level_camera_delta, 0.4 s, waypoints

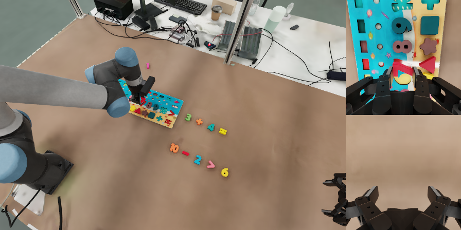R 510 601 -7, 0 100 0, -43 0 -91, 85. L -170 709 452, 0 100 0, -38 0 -92, 32. Camera 760, 0 89 45, 100 0 0

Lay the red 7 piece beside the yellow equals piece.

R500500500500500500501 L634487445500501501469
